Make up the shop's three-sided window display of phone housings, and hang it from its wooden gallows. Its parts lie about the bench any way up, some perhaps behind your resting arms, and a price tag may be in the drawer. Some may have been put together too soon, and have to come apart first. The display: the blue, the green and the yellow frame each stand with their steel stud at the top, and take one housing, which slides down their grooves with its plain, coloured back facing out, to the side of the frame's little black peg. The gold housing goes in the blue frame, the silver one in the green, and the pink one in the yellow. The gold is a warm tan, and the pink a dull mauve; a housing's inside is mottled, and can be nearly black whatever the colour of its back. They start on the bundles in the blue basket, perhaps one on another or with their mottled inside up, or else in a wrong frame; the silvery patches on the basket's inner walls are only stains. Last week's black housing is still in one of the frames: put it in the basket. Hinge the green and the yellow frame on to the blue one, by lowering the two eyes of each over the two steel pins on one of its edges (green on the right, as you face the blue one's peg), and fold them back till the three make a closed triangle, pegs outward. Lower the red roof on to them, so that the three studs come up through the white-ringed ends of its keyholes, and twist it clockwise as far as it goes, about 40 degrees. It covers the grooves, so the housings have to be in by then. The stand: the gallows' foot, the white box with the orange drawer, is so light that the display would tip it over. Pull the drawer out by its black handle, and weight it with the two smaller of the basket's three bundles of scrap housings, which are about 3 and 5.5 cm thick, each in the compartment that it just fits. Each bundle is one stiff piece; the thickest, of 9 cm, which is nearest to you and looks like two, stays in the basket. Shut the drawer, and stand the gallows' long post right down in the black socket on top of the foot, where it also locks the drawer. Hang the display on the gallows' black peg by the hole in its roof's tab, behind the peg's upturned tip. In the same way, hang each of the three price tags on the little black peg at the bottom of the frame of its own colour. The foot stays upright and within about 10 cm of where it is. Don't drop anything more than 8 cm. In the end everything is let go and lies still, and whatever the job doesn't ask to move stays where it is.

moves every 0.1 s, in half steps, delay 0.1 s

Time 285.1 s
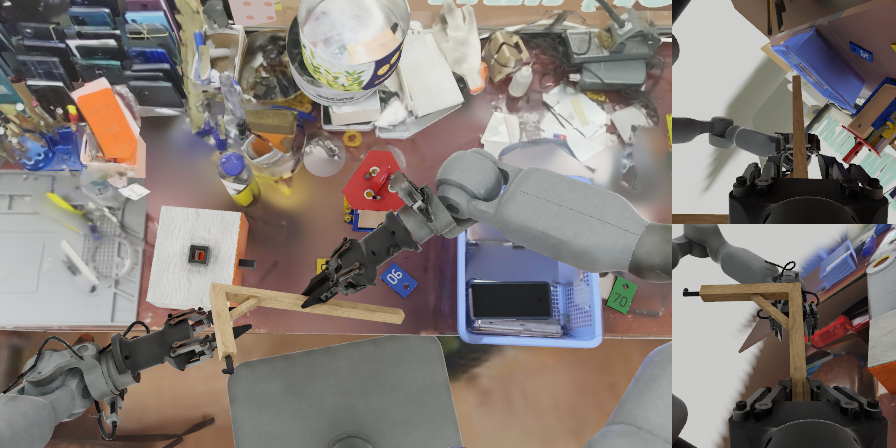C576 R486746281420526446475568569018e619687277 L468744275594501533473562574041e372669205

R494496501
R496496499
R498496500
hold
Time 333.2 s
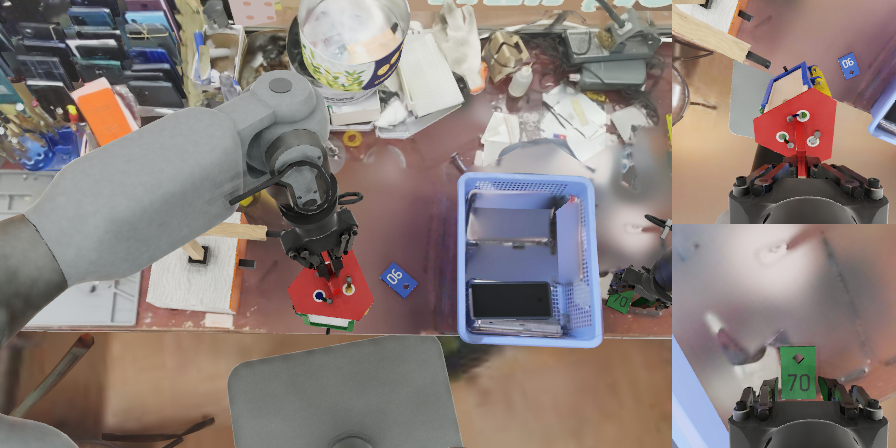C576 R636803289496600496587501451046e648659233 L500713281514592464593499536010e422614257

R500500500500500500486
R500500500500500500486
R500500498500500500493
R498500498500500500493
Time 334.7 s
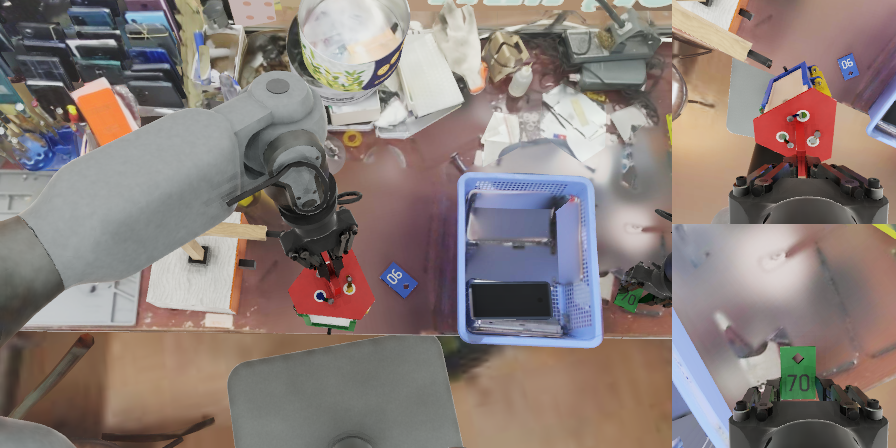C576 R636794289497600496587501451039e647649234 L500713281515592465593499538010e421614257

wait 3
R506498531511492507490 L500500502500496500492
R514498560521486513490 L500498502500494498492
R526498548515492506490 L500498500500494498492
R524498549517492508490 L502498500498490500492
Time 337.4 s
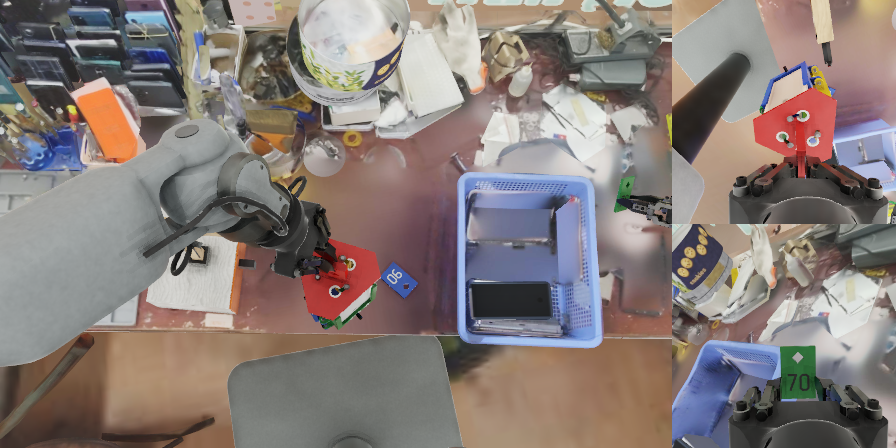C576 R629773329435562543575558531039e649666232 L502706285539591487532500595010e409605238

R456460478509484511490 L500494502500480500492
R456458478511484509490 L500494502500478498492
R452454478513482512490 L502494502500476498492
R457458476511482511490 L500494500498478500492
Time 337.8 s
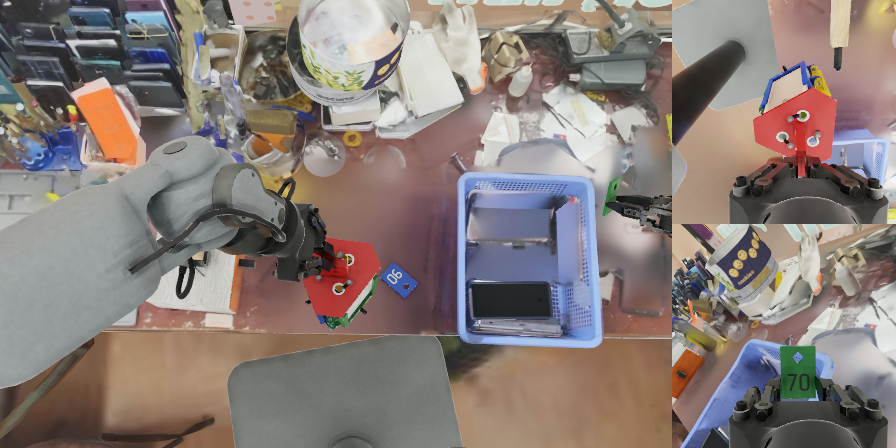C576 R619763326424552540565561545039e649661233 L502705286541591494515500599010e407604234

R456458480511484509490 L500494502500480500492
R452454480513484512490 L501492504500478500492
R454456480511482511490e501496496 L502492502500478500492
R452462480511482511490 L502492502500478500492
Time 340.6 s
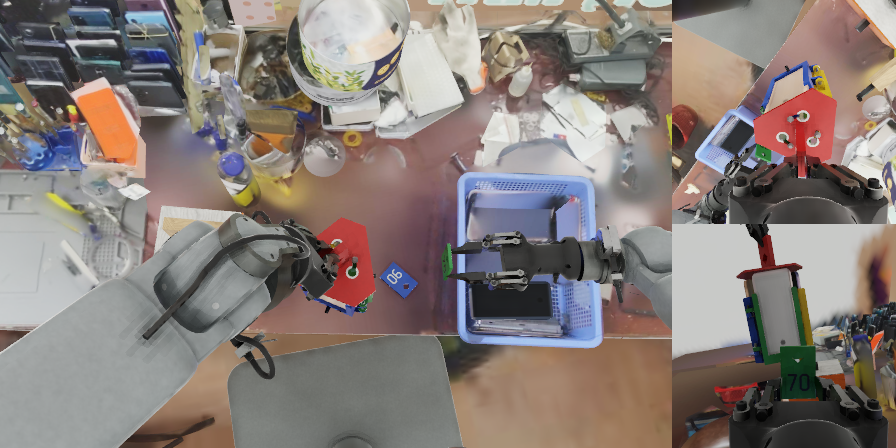C576 R543748295400504495496515599039e645687232 L502699290535591523441502581010e425584212

R451502486509492507490
R457504492507496505490
R453512492508496503490
R449510489507496505490
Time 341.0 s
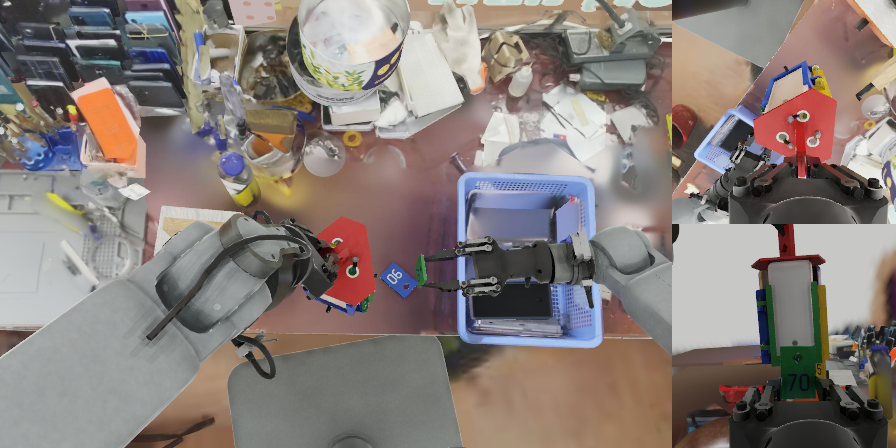C576 R533750292401501489490507599039e642695233 L502699290535590524441502581010e427583211

R463506493505496505490
R470508496
R476510501e487532490
R480510501e487530488
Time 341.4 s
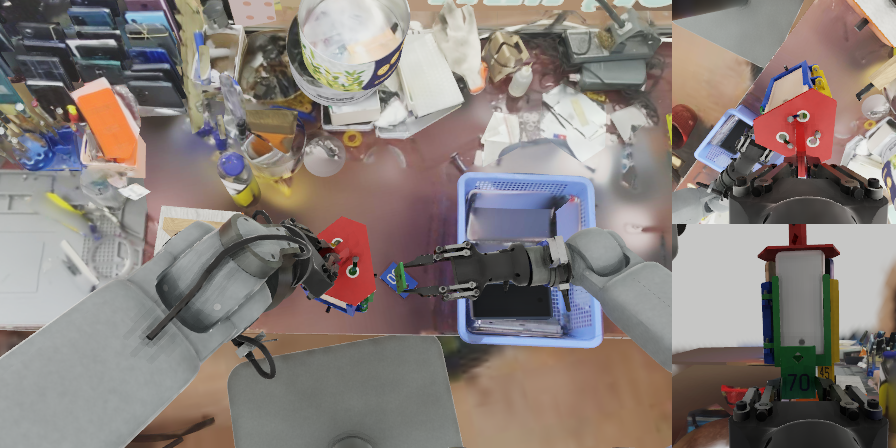C576 R526752290401500487487504599039e640700234 L502699290535590524441502581010e427583211

R484506502
R486508500
R488506500
R490506501
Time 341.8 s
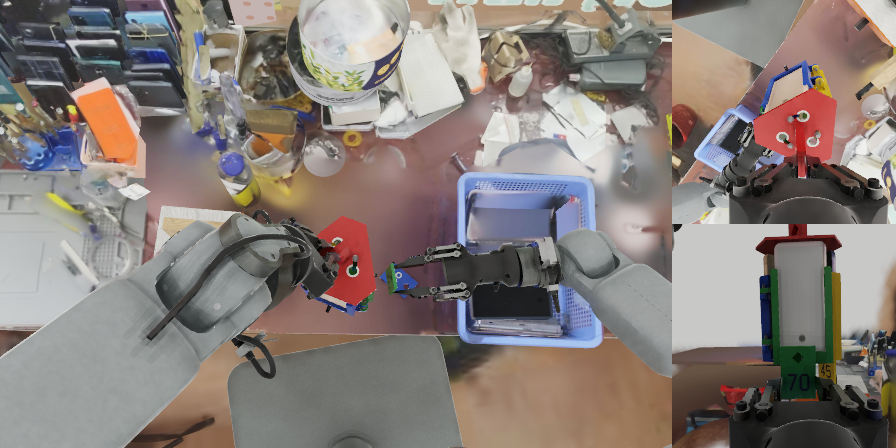C576 R523753290401499487487504599039e638704233 L502699290535590524441502581010e427583211

R490506501
R488506500e491522489
R492504501e492522487
R496502501
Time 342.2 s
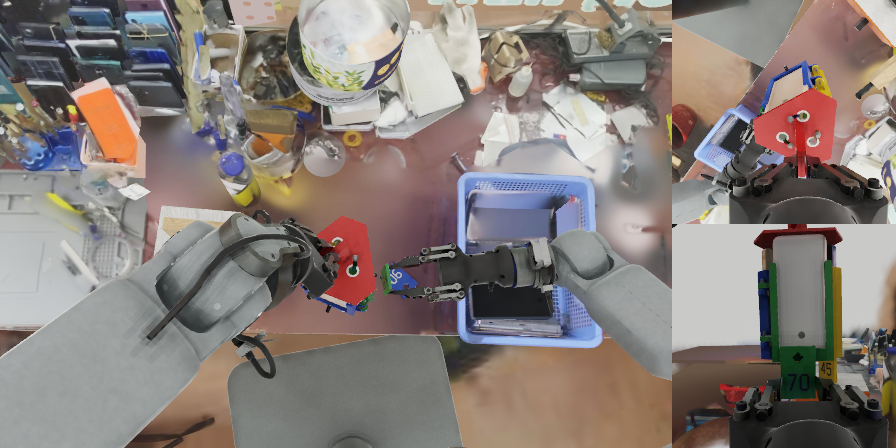C576 R521754290401500487487504599039e637706232 L502699290535590524441502581010e427583211

hold
hold
hold
hold
hold
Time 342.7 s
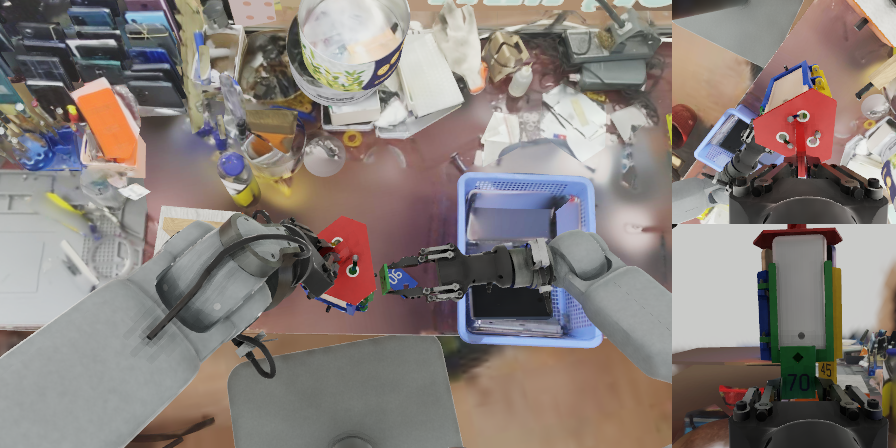C576 R520754290401499487487504599039e636708232 L502699290535590524441502581010e427583211

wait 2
R493500507499502504490
R486500512501504508490
R487498508501502508490
R491496505
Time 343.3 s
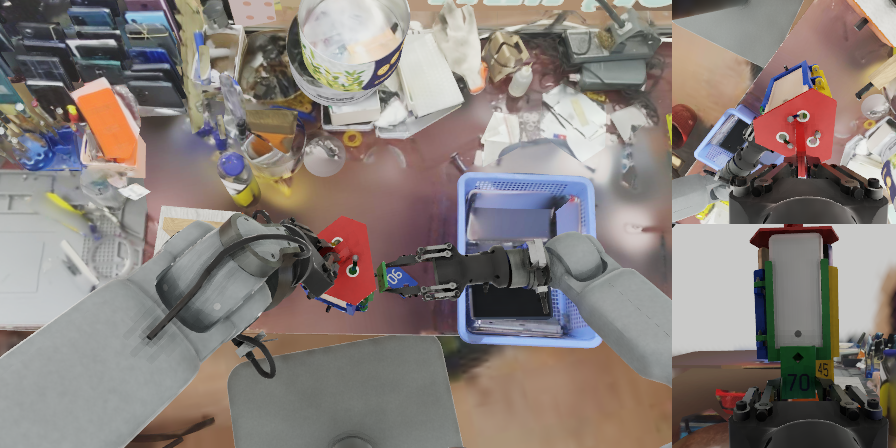C576 R519755291401496488488504599039e635710231 L502699290535590524441502581010e427583211

R494496503
R494496501
R492498501e493512489
R492498501e493514489
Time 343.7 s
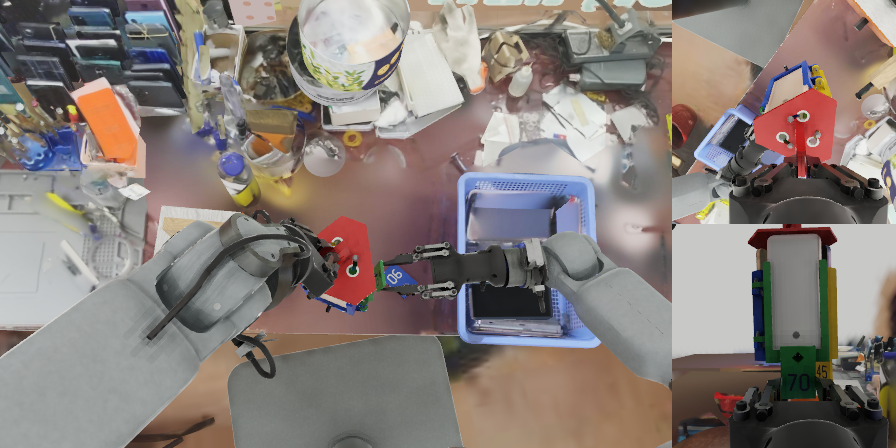C576 R518755292401496488488503599039e634712231 L502699290535590524441502581010e427583211

R492494499
R492494497
R492494499
R492496499
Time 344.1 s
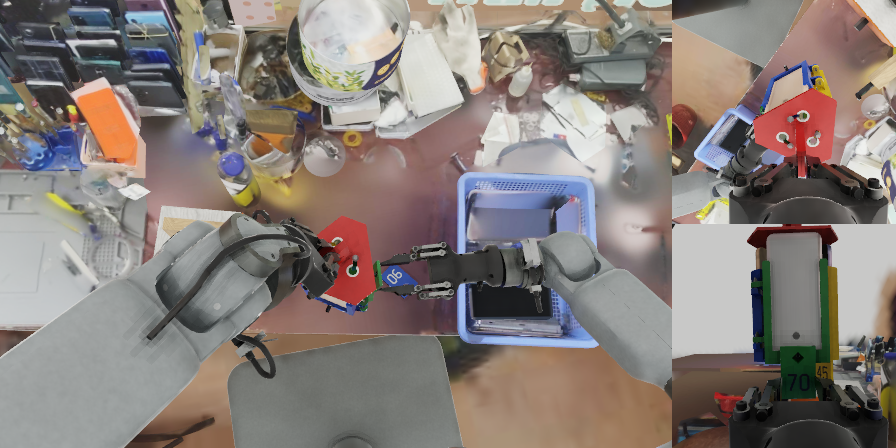C576 R517754292401495488488503599039e633713230 L502699290535590524441502581010e427583211

R492498499
R490498499
R488498500
R490496499e493512491
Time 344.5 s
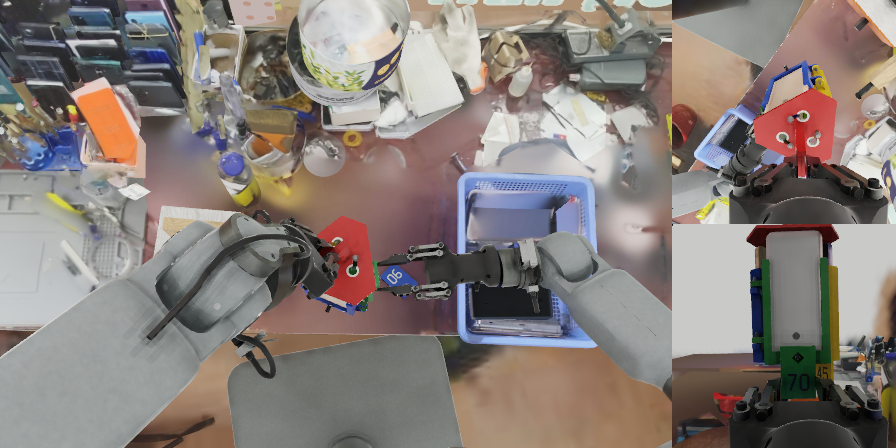C576 R516754292401495489488503599039e633714230 L502699290535590524441502581010e427583211

R494496499e495510491
R498496500
hold
hold
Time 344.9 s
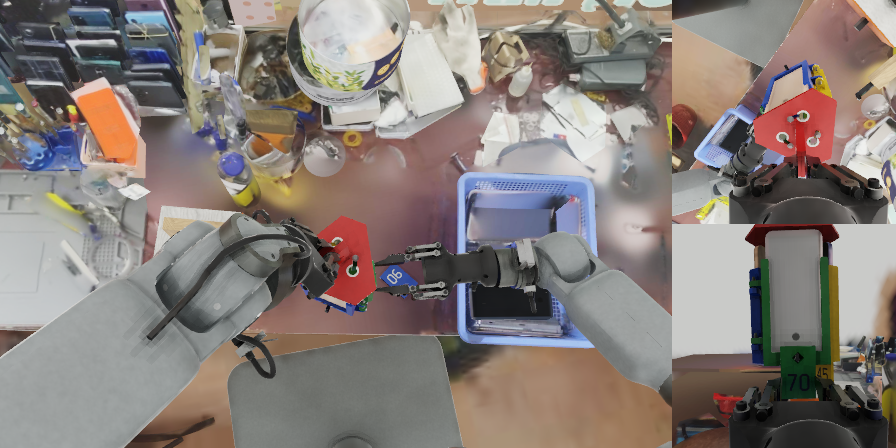C576 R515754292401495489488503599039e632715229 L502699290535590524441502581010e427583211

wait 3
R498502500
R500504500
R500506500
R502508502
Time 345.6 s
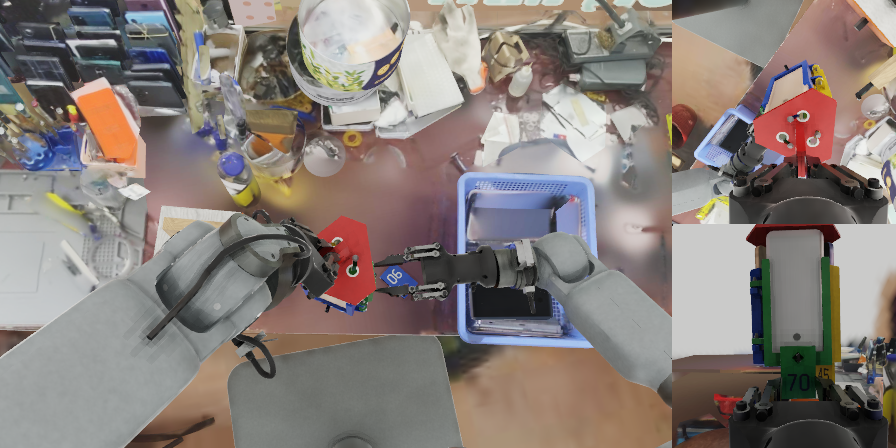C576 R515754291401495488488503599039e632716229 L502699290535590524441502581010e427583211

R500506502
hold
R500502500500502498515
R502502500500502498515
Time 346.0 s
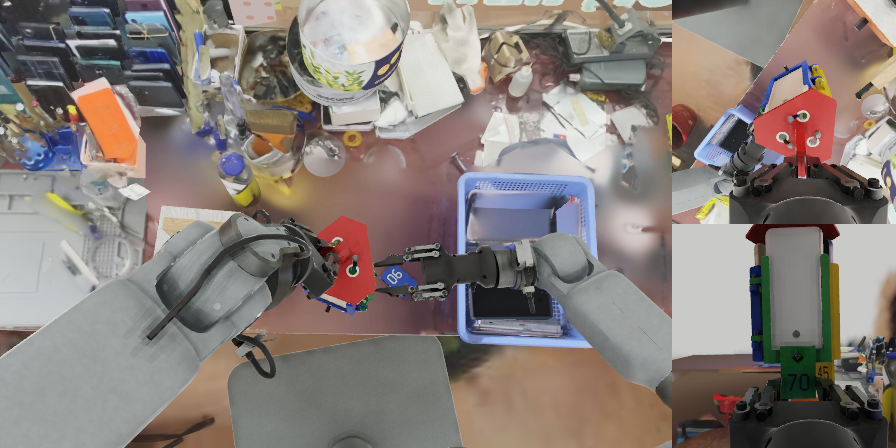C576 R515755292401495489489503599040e631716229 L502699290535590524441502581010e427583211

R502500498500500498512
hold
hold
hold
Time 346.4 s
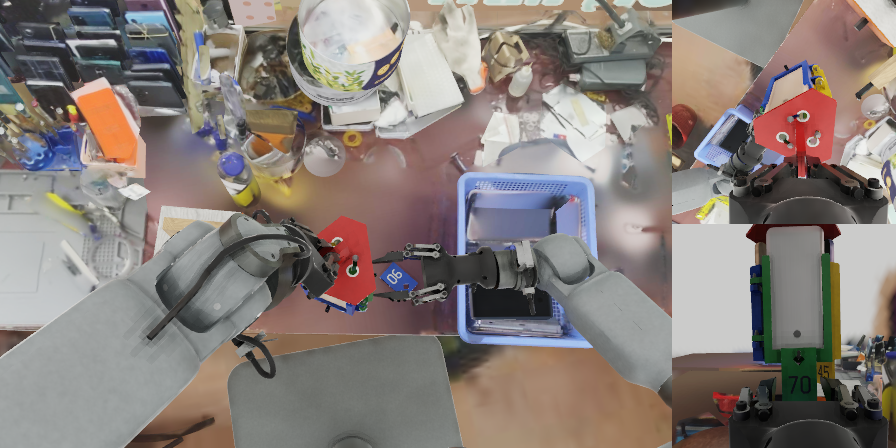C576 R515755291401496489489503599053e632715229 L502699290535590524441502581010e427583211

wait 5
R526500503
R554500507
R573506511
R577508512
R554506507
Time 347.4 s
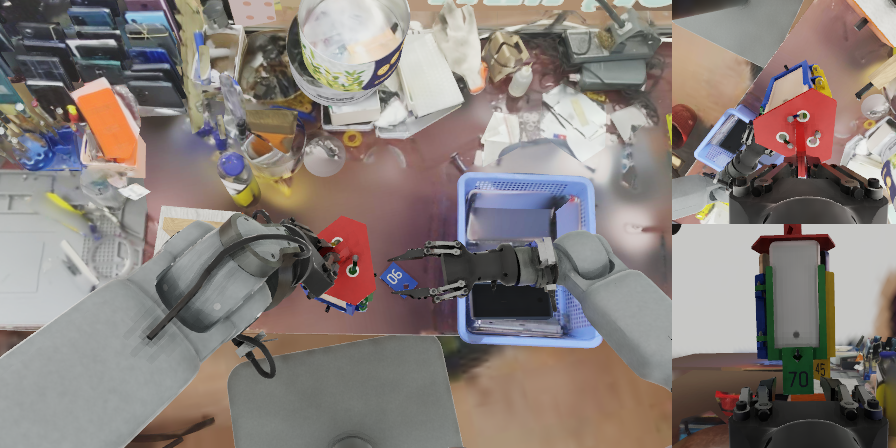C576 R525755292401495488488503599053e634712229 L502699290535590524441502581010e427583211

R528512506509492491500
R514516502516480482500
R507512511521478479500
R501510510521478479500
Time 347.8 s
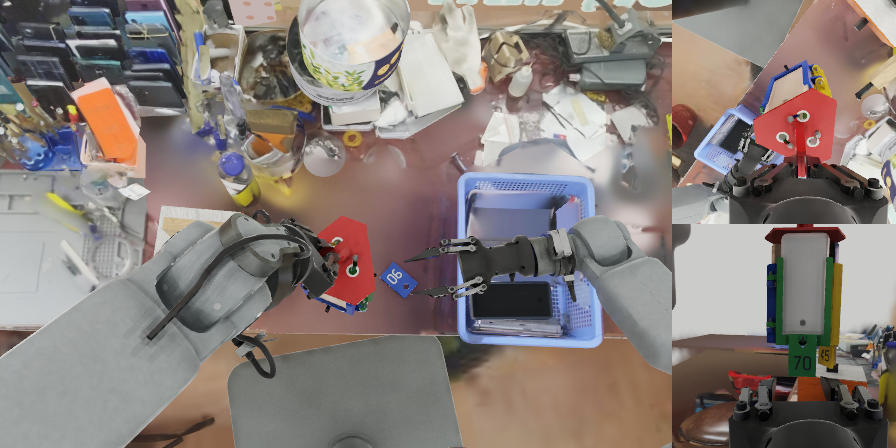C576 R530758292402506480480497598053e635710232 L502699290535590524441502581010e427583211

R499512508521478479500
R499512508521478480500
R497510506521476480500e494482548
R495512505521476480500e496476550
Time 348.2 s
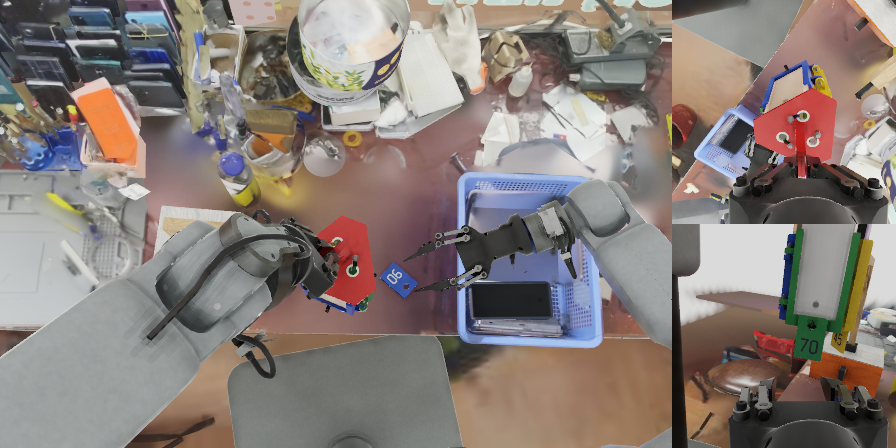C576 R531762293409525467463488592053e633709239 L502699290535590524441502581010e427583211

R497512506525476481500
R497510508526478483500
R495510505528478485500
R494512501528476487500e496476534
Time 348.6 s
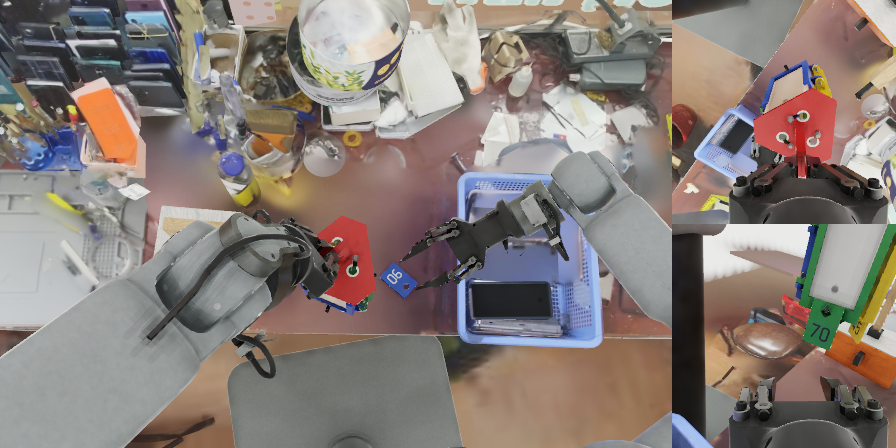C576 R531765294420544459446480582053e632705247 L502699290535590524441502581010e427583211

R494512501526476487500e497472536
R501512504526476483500
R499510506528478484500
R494512503528476485500
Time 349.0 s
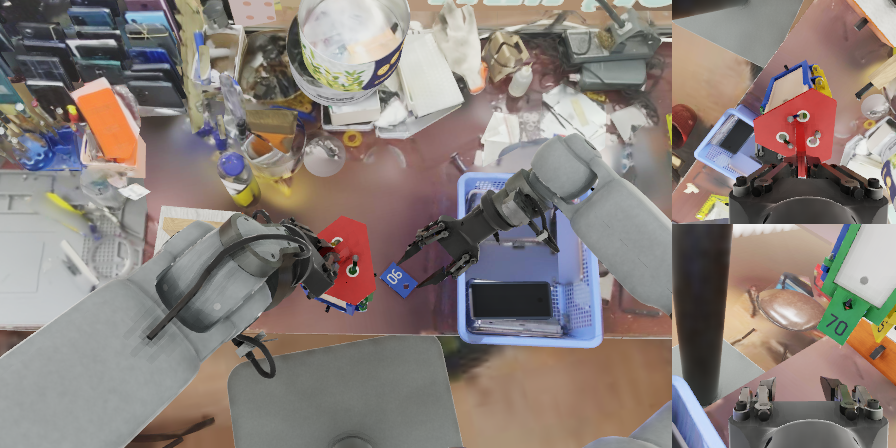C576 R531769294434561457431472567053e631702252 L502699290535590524441502581010e427583211

R492512501528476489500e496478528
R492510501527476491500e501472526
R502512502528476489500
R499512504529476492500
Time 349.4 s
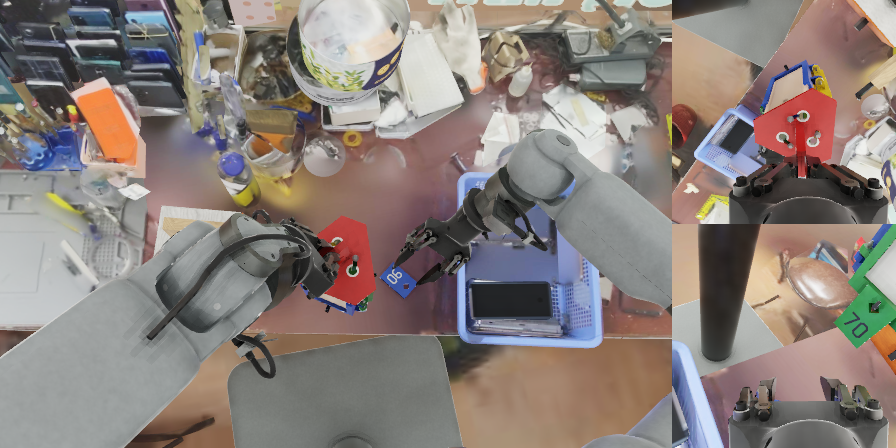C576 R530773294447575461419467548053e631699256 L502699290535590524441502581010e427583211

R494514501529476492500
R492514499527474491500e500482516
R490512499527474493500e500478516
R500512502529476492500
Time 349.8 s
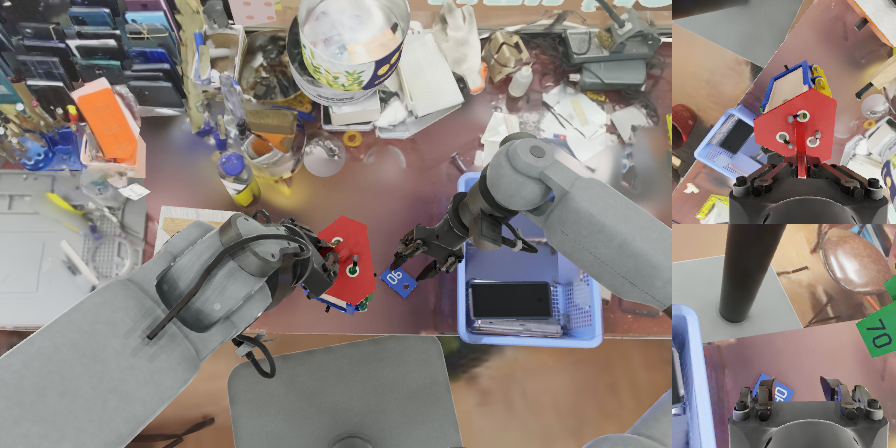C576 R530776295458586470410465526053e630697258 L502699290535590524441502581010e427583211

R500512500529476494500
R496514498527474495500
R497518496525474495500e501492504
R495516495525474495500e503488504
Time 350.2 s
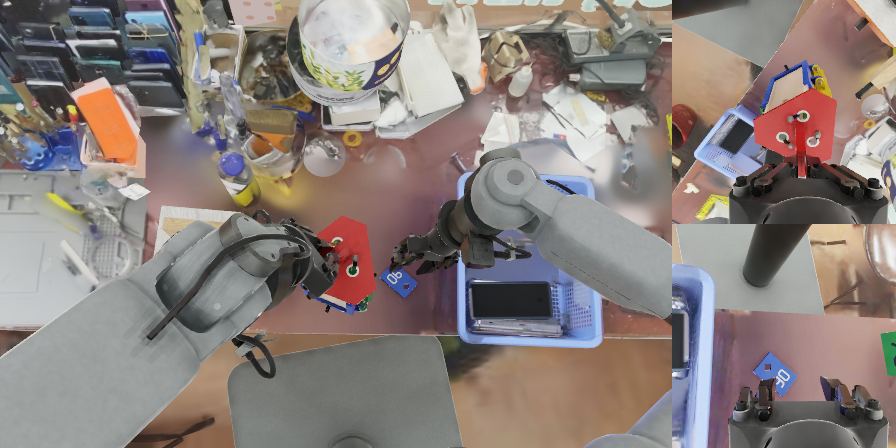C576 R530780296467593483406467502053e631696258 L502699290535590524441502581010e427583211

R498514498527472495500
R498514500527472495500
R499518494527474495500
R497520492525474495500
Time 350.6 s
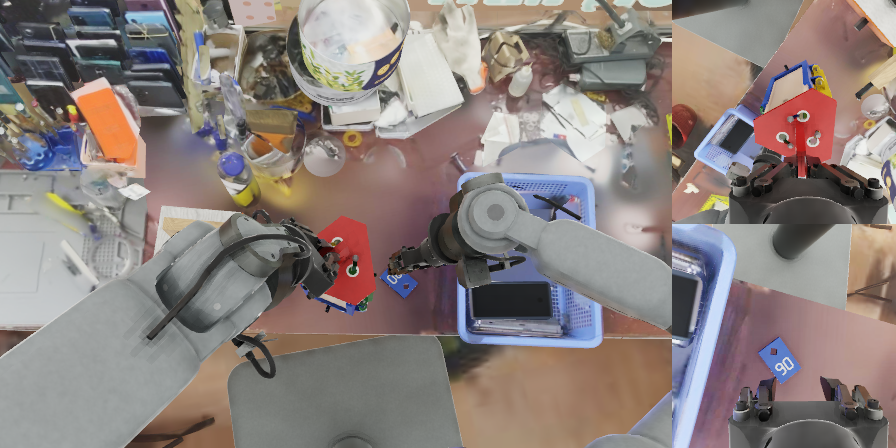C576 R530783298473596497407473477053e631695258 L502699290535590524441502581010e427583211

R499520490523474497500e508482499
R499518494522472499500e510474503
R504516499525472495500
R502516500525474495500
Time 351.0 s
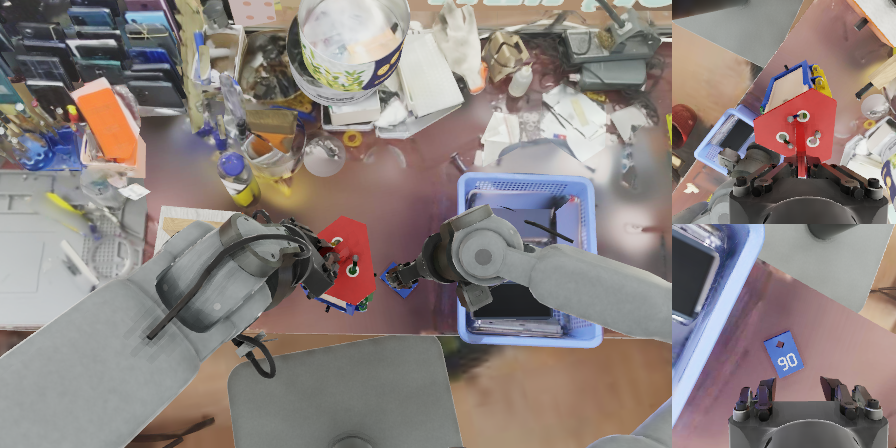C576 R530787298474596510413481454053e633693257 L502699290535590524441502581010e427583211

R497518492520474499500
R501518490516478498500e507476505
R505516493512484498500e505472511
R504510501514484498500
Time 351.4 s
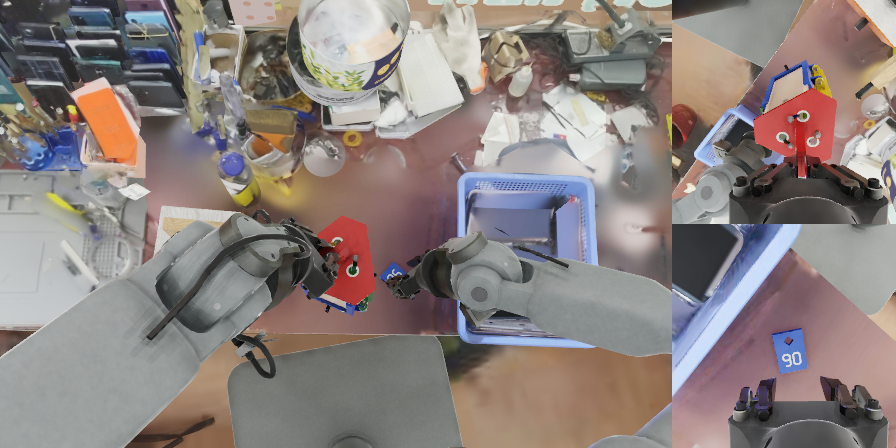C576 R529790298472594520422490438053e634691256 L502699290535590524441502581010e427583211

R501508504516484498500
R502512496514482498500
R501512492508488497500e499484510
R503508492e498484512
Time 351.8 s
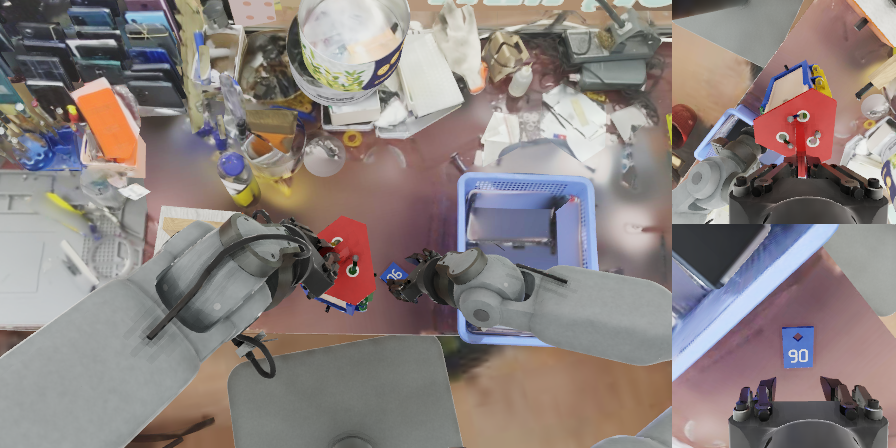C576 R529792299471592528430499429053e635689256 L502699290535590524441502581010e427583211

hold
R499498504
hold
hold
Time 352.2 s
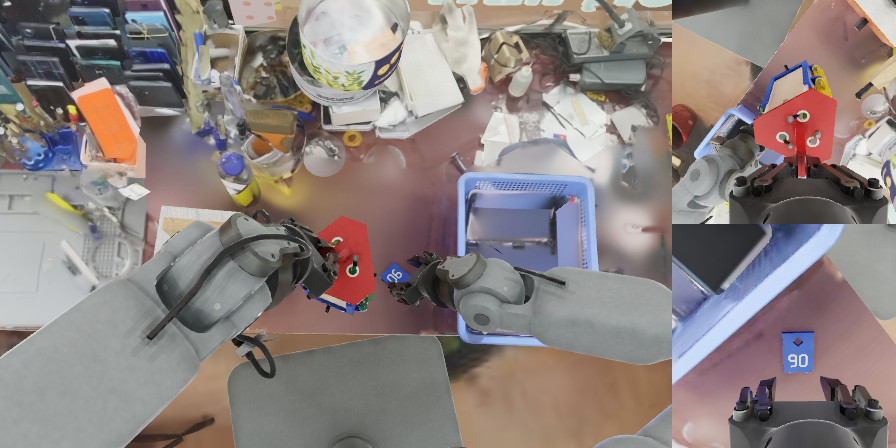C576 R530792298471592528431500428053e635688258 L502699290535590524441502581010e427583211

R498518500
R496534499
R498540498
R499534496e490500517
R500526498e489494519
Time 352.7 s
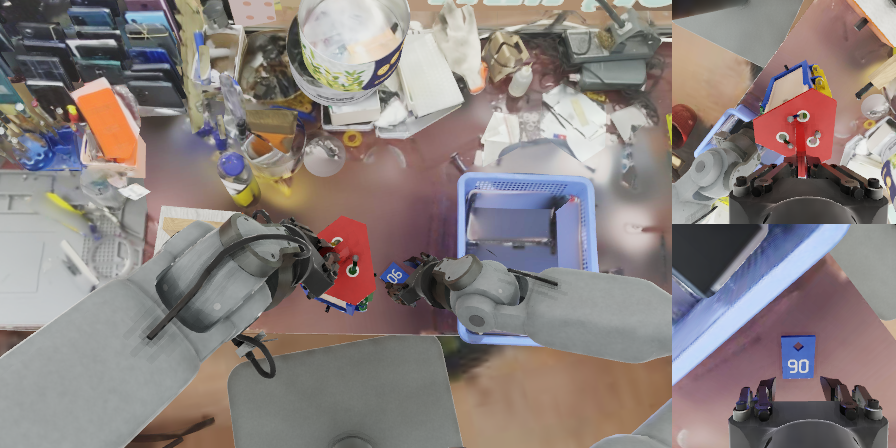C576 R529797298471591528430500428053e633689259 L502699290535590524441502581010e427583211

R500516500
R499512504
R500512502
R502514500
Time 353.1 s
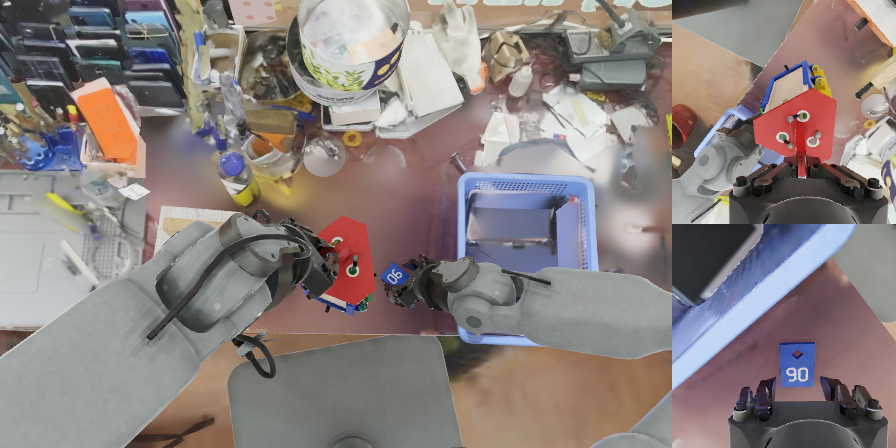C576 R529800299471591528431500428053e632689261 L502699290535590524441502581010e427583211

R502514498
R501516496e492492513
R500514498e492490517
R502508502
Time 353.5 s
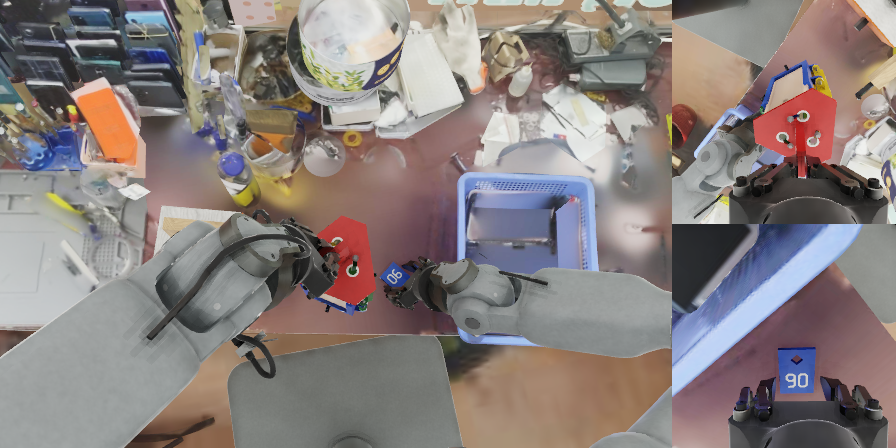C576 R529803298471591528430500428053e631689263 L502699290535590524441502581010e427583211

R504504502
R504504499498500500493
R504504499498500500493
R504504499498500500486
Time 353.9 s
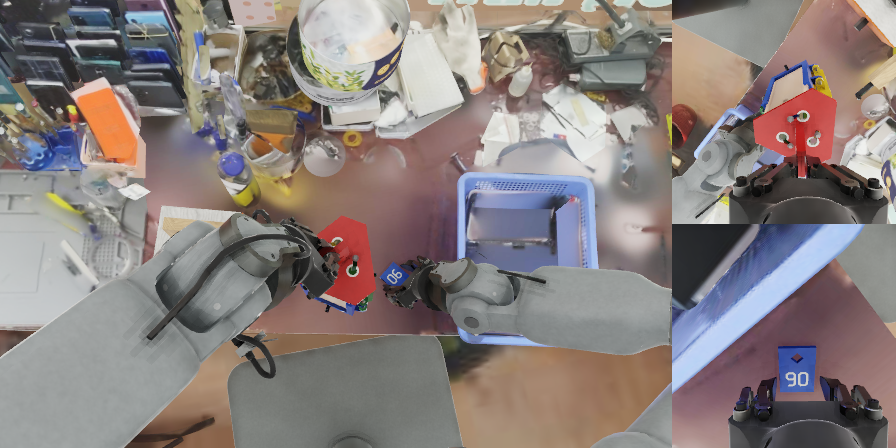C576 R528803299470591528431499428050e630688264 L502699290535590524441502581010e427583211

R504504499498500500486
R504506499500500498486
R504506499500500498486
R504504497498500498493
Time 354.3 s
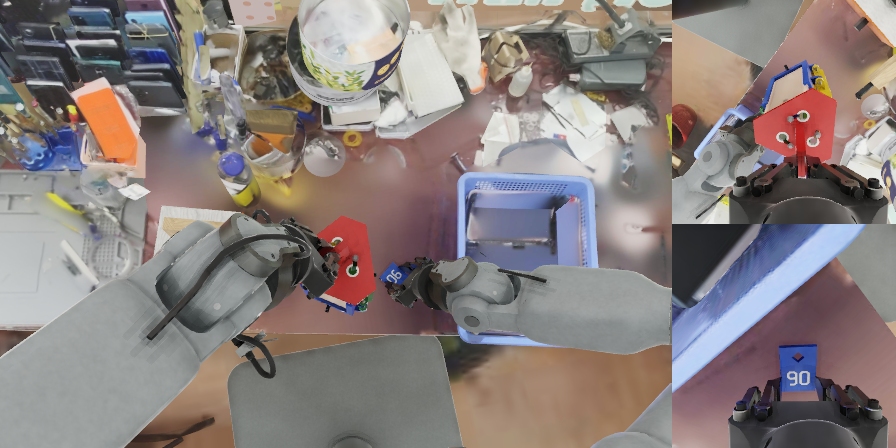C576 R528803299470591528431499428039e630688264 L502699290535590524441502581010e427583211

R504504497498500500493
R504506497500500500493
R506506499
R506506497
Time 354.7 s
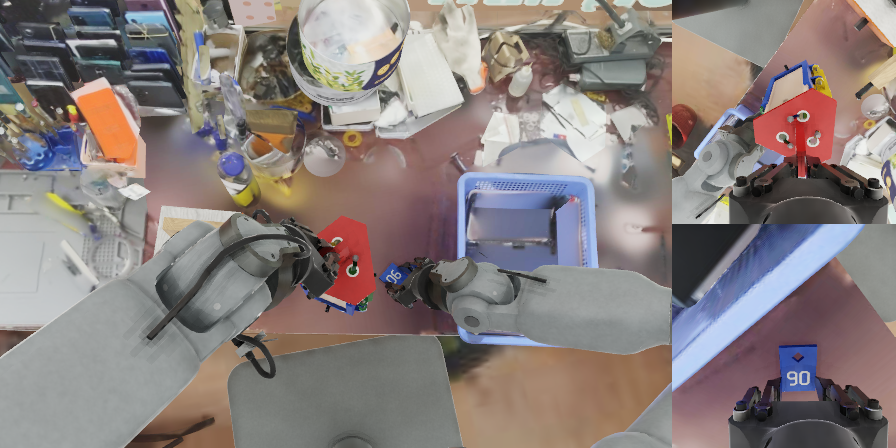C576 R528803299470591528431499428039e631688264 L502699290535590524441502581010e427583211

R506506497
R506506497
R506506497
R506506497
R506504499
R506504499
R506504499
R506504499
R506504499
R506504499
R504474499 L500500500498496500492
R504444499
R493442505 L498500500500496500492
R489442507493510509490 L498498502500492500492
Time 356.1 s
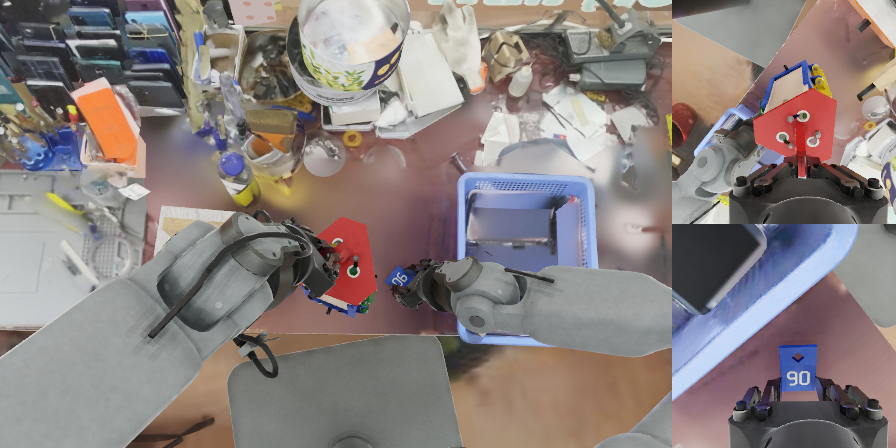C576 R530798297471592526431499428039e632685262 L502699290535591524439503579010e428583211

R492442497482522514490e515464492 L498500500500488500492
R492446503482526516490e515464490 L498502498500486502492
R494458503482524516490 L501502496498484502492
R496468498480526516490 L501500496498480502492e509496493
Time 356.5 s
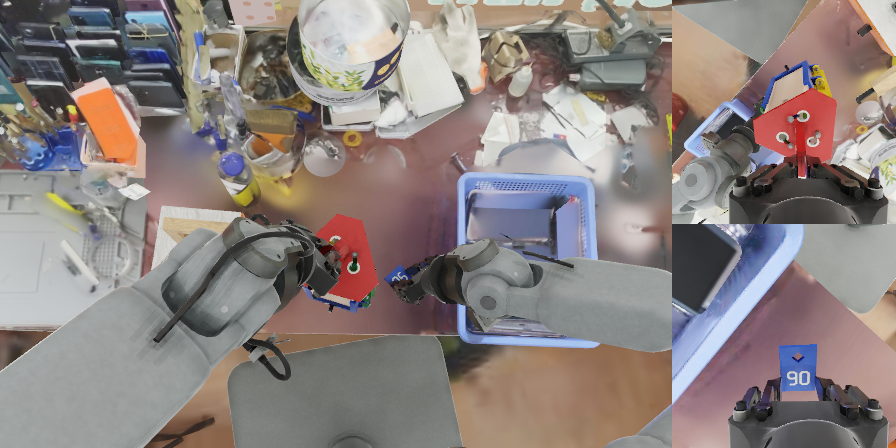C576 R529790295467593518422484440039e635680260 L502699291533591527432503573010e430581210

R496470501482528516490 L500500498498476502492e505498495
R498474502482526516490 L503500494498478500492
R498474500480526516490 L501500496498478500492
R498474502480526516490 L500498498500476502492
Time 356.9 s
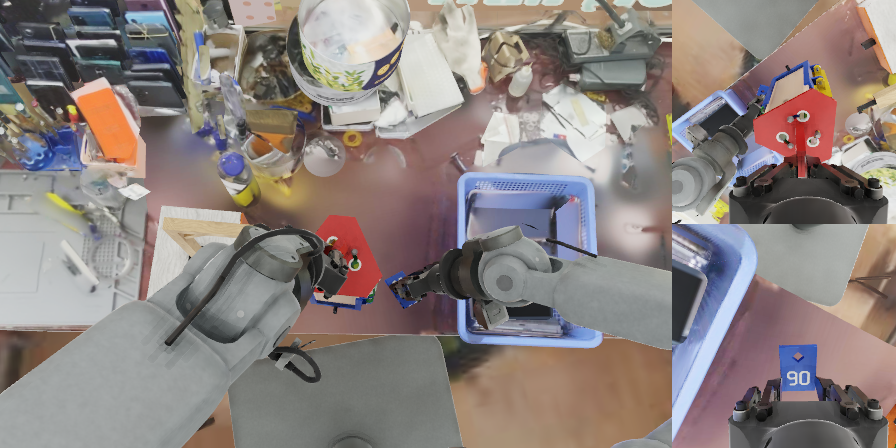C576 R529785292460591510415466460039e638677256 L501699291528591531420504560010e433580208

R496474499480526516490 L500498498500476502492e502500502
R498474500480528516490 L500498498500478502492e484506512
R498474498480528516490 L505500495496478498492
R500476498480526516490 L504502497498478500492
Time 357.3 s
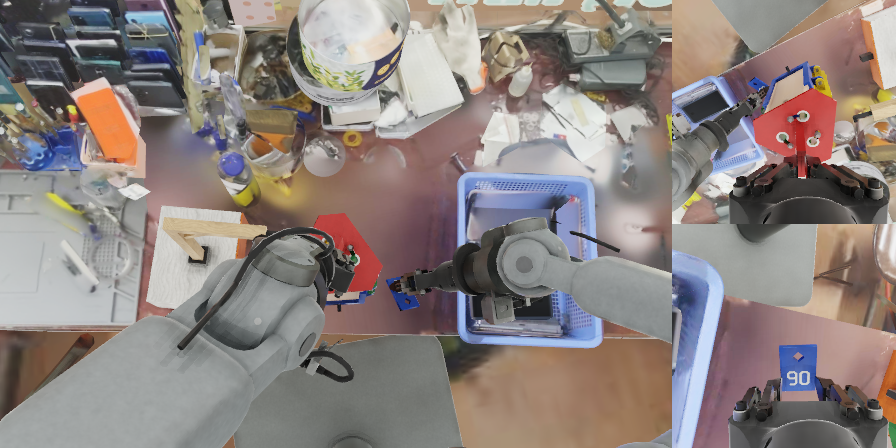C576 R529780290451587503414452484039e641675252 L501698291521592534410504544010e436579208

R500478498478526515490 L502498502500476502492e500502512
R500478498478528515490 L502496502500476502492e483508522
R498476498480526516490 L508496499498478498492
R501478496480526514490 L506498499498478500492
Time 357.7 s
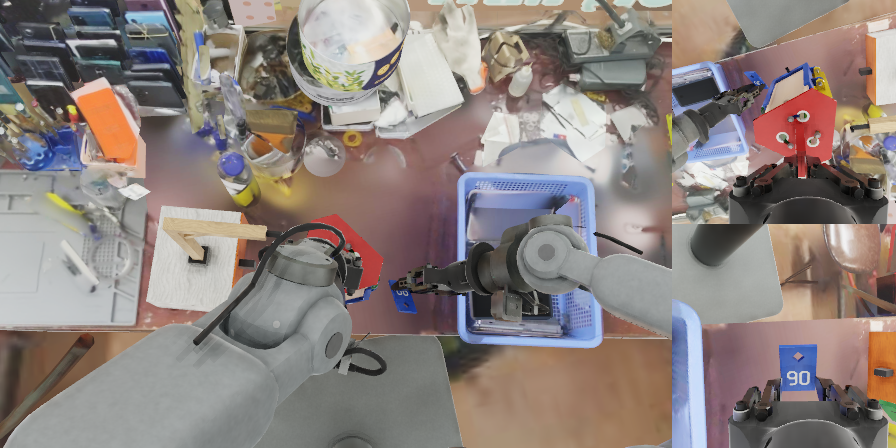C576 R528776288442581499419442510039e643673247 L501698291514592536404504527010e437579210

R501478496478526513490 L502498500500476500492e495506524
R499478494478526515490 L501494504500476500492e480512534
R501478494480528516490 L506498499496478498492
R503480492478528513490 L506498501498478500492
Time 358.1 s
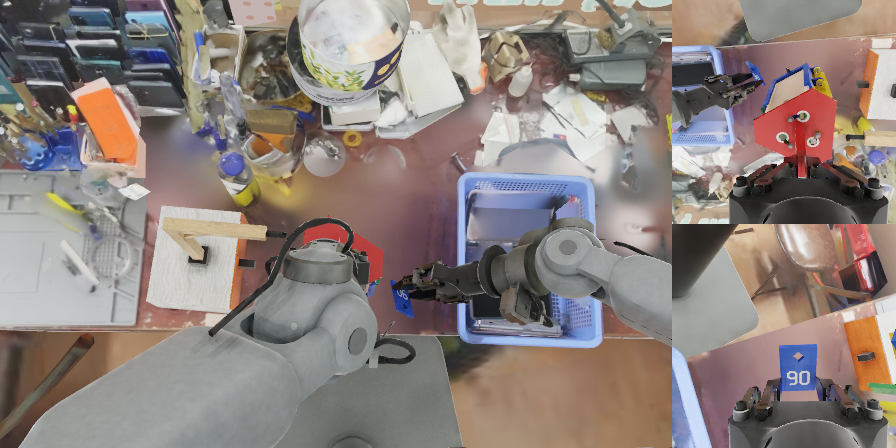C576 R528772287433574498430438534039e645671242 L500698291507593537400504508010e438580214

R501480490478526513490 L502498500500476502492e496510534
R497478490478524515490 L501494504500476502492e482516544
R498480488478526515490 L508500497496478498492
R499480490478526515490 L506498499498478498492
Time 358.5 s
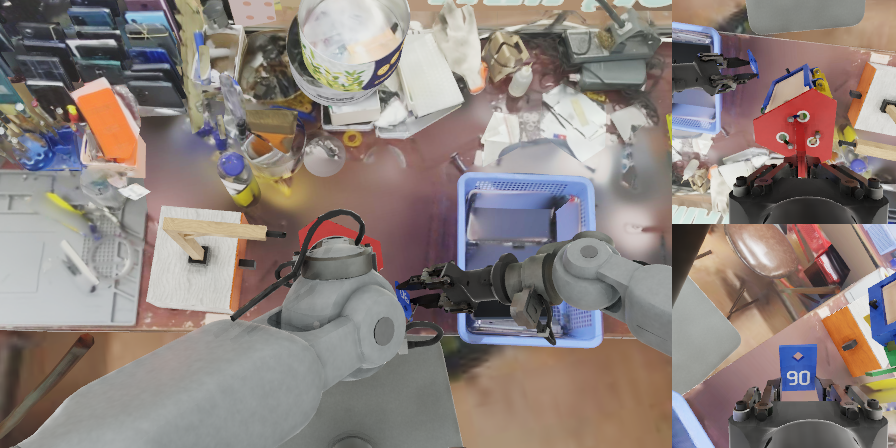C576 R529768285425566500445439557039e647668237 L500698291500593537401504490010e439581219

R500480488476526515490 L504498501498476500492e495514538
R499478490476526515490 L501496504500476502492e488520549
R498478488478526515490 L508500499498478498492
R498480488478526513490 L506498497498478498492
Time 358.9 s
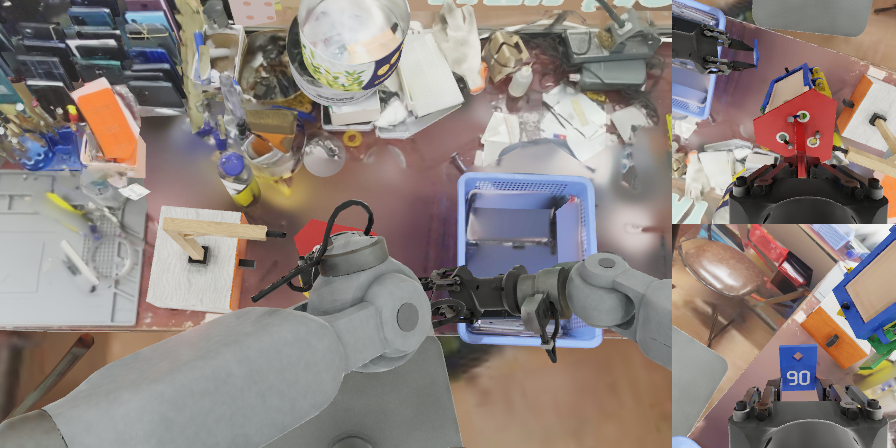C576 R529763284418558504465446576039e648666233 L500697291493593535404503472010e439583225

R498480486476524513490 L502498500498476500492e501516538
R498478488478524515490 L502498502498476502492e494522548
R500478488478526515490 L508500499496478499492
R498480486476526515490 L508498499498480500492
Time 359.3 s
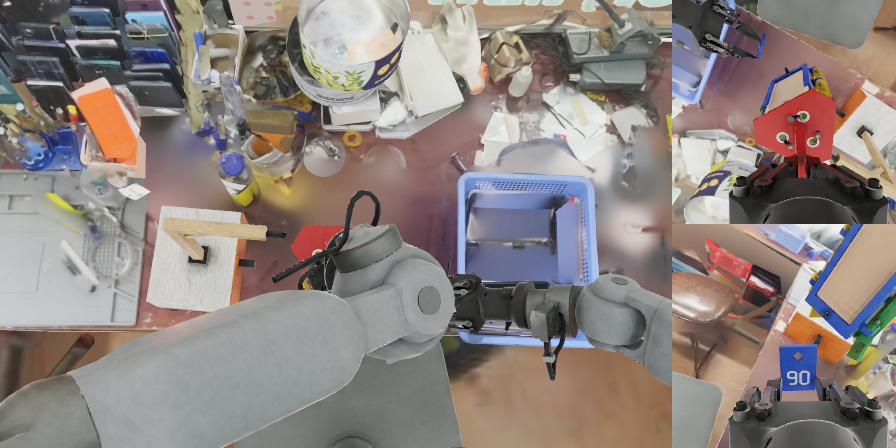C576 R529759282414550511486457589039e649663229 L499697291486594532411503454010e440586231

R498480486478526515490 L504500501498482500492e498518534
R498478486478524515490 L502500500498486500492e487522539
R498478484476524515490 L504502499498488498492
R498478488476526515490 L504498501500492498492
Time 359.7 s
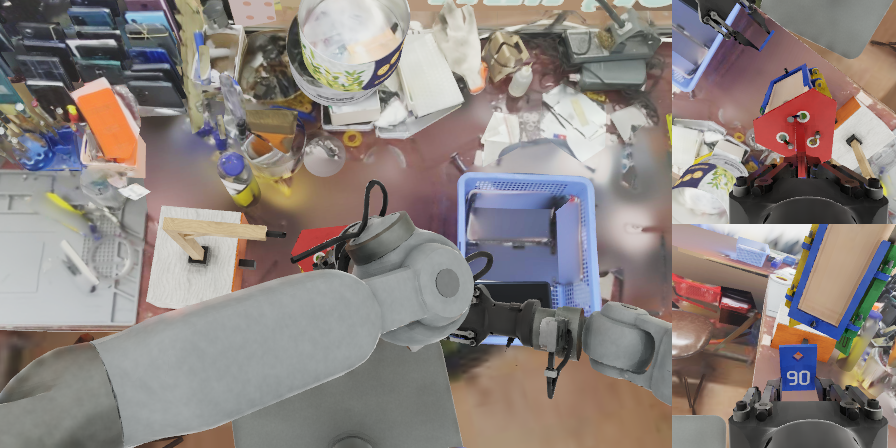C576 R530756280412543520508473596039e650660225 L500697290482594529418502443010e441588236

R496480485476526515490 L502500500500494500492
R494480485478524515490 Le496508514
R494478485478524515490 Le492510515
R485484492476524515490
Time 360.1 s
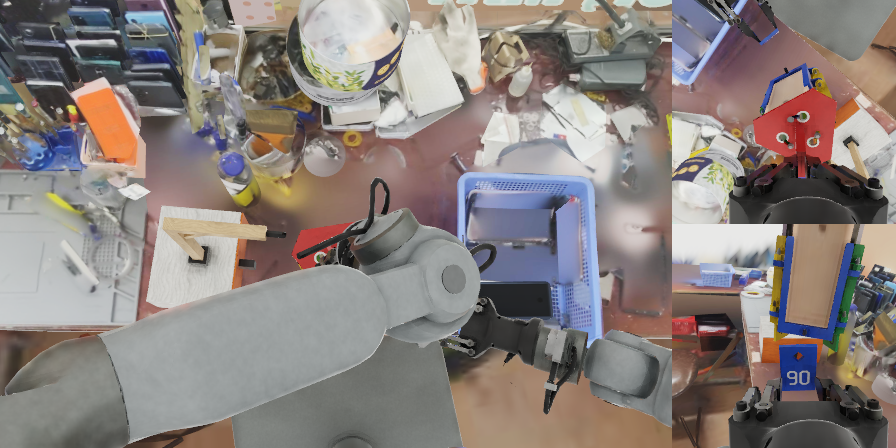C576 R530752278412538530529492595039e650657223 L500697291481594529420502440010e442588238

R474490497476524515490
R466498500487514510490
R466504500496502503490
R471506502
